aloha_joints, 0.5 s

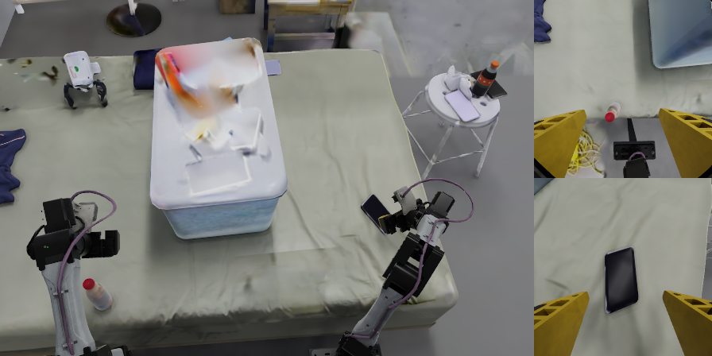R joints -40 120 87 -31 -38 -56, 433 -537 88, 65 26 -71, 41 -91 4, 93. L joints 13 76 96 -83 6 12, 270 355 315, 47 0 -88, -1 -100 0, 94. Camera -245 -8 1354, 55 -8 -83, -8 -100 4
[0.222, 1.328, 1.684, -1.454, 0.106, 0.213, 1.00, -0.696, 2.101, 1.519, -0.547, -0.665, -0.983, 0.99]

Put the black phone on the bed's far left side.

[0.222, 1.328, 1.684, -1.454, 0.106, 0.213, 1.00, -0.698, 2.121, 1.515, -0.595, -0.691, -0.991, 1.00]
